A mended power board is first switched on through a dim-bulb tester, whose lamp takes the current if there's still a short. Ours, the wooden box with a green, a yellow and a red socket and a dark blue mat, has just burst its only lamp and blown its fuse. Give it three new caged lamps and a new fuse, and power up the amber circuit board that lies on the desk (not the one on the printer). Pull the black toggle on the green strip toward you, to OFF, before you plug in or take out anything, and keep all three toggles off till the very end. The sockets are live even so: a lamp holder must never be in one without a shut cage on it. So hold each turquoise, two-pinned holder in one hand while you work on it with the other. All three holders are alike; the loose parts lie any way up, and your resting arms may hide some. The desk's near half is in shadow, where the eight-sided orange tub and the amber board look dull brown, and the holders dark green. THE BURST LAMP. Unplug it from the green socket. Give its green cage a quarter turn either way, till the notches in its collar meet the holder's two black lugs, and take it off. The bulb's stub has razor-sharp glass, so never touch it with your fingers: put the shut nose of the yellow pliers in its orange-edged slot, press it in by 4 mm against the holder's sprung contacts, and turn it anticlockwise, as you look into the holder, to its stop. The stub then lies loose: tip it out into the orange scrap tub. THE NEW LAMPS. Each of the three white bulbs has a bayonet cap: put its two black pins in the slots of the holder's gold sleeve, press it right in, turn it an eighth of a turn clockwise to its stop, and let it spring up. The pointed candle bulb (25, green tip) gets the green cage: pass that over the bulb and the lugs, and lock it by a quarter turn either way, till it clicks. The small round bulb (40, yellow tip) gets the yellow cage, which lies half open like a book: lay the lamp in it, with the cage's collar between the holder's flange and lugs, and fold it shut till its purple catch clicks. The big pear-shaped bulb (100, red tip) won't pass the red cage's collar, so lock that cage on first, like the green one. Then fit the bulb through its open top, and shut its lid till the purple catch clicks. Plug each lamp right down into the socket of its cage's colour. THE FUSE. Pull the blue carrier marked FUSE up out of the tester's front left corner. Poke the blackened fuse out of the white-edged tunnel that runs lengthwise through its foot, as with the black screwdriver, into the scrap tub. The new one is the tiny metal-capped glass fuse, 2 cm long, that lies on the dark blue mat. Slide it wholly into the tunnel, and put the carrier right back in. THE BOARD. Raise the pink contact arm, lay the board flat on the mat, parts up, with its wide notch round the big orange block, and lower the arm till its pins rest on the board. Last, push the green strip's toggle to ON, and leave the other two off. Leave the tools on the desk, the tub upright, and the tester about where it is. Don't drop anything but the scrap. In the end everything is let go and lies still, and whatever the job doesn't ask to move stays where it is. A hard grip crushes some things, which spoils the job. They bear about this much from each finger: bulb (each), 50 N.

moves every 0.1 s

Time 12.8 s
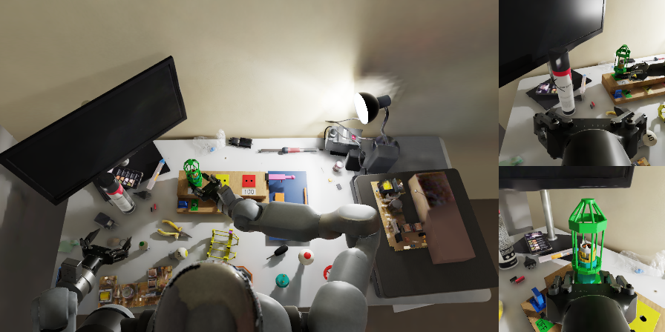C563 R455813393436543564571500571041e582742321 L403782333518555581597503476102e407737183

R499500500500500500460
R499499500500500500466
R499499500500500500466
R499499500500500500466
